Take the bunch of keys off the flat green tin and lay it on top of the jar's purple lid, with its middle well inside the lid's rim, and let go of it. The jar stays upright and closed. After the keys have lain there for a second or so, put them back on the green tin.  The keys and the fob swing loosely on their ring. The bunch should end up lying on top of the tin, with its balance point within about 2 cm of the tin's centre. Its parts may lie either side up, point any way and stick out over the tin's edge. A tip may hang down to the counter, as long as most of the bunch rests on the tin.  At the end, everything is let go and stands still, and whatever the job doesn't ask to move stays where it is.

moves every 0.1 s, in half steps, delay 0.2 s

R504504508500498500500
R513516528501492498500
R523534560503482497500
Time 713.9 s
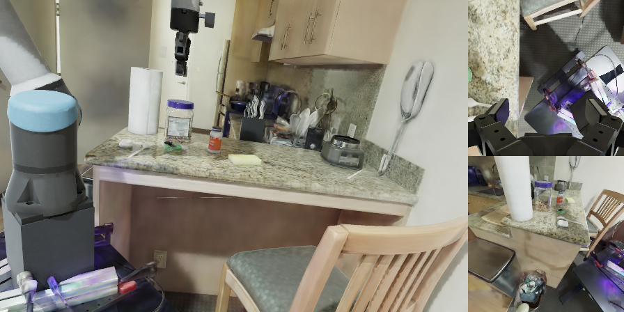C517 R464513458502600499509499400085

R527556593506472496500
R525576622506464496500
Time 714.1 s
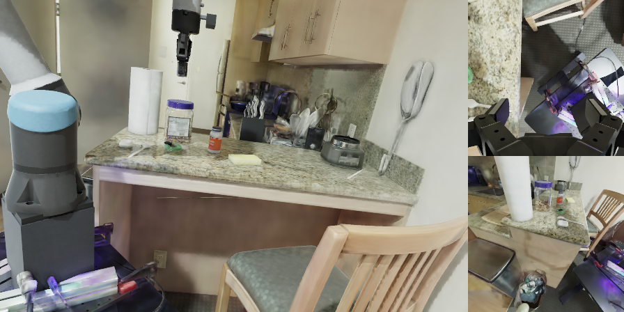C517 R466514461503600500511499401085

R512596645508458495500
R493612662508452495500
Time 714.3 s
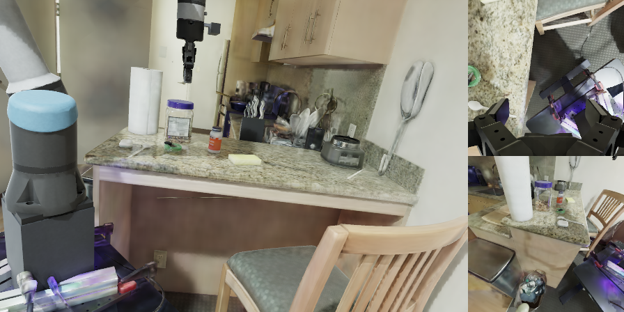C517 R468519470504600502520501402085

R469626668510450495500
R446632668508450495500
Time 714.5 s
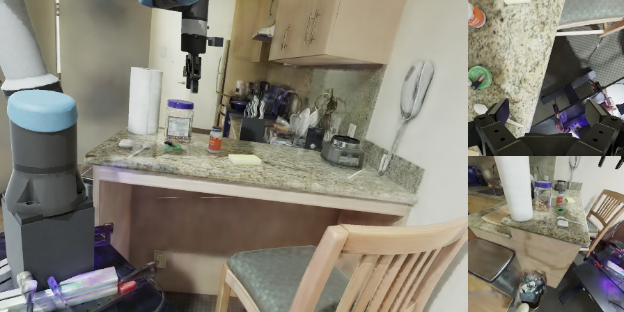C517 R470527483506600505533503406085

R424636657508452495500
R409632641508452496500
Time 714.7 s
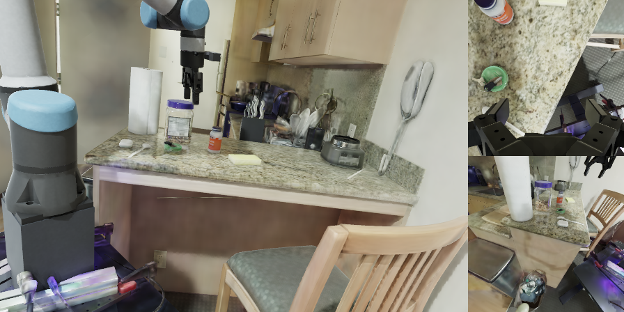C517 R467541502507599511550506414085

R403622617507458498500
R406606591507464498500
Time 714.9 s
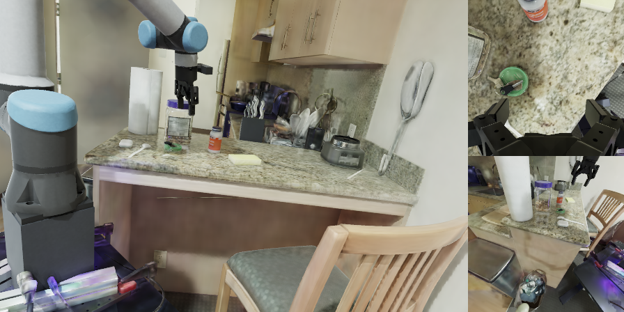C517 R461550513508599514560507420085

R419584562505474498500
R444556535503482499500
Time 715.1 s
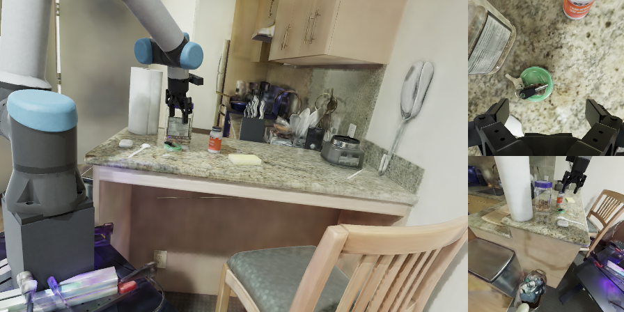C517 R451562525506598518571508430085

R472528513499492502500
R489512500
